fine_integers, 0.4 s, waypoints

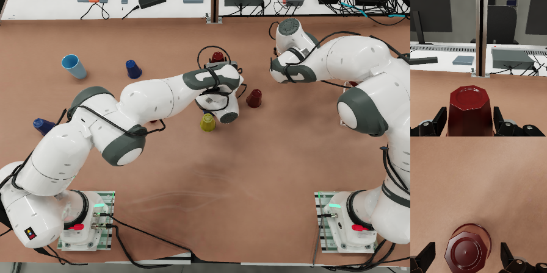R 648 -344 47, 20 -28 -94, -81 -58 0, 87. L 639 -15 115, 95 9 -29, 10 -100 0, 67. Camera -52 24 1048, 33 2 -94, 0 -100 -2
64849,-34428,4705,26159,-13441,4694,8730,63929,-1466,11526,-24741,-1187,-18313,6680

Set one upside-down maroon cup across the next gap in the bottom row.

64577,-34521,4902,26127,-13495,4548,4783,62431,-1514,12244,-24734,-1236,-18284,8772
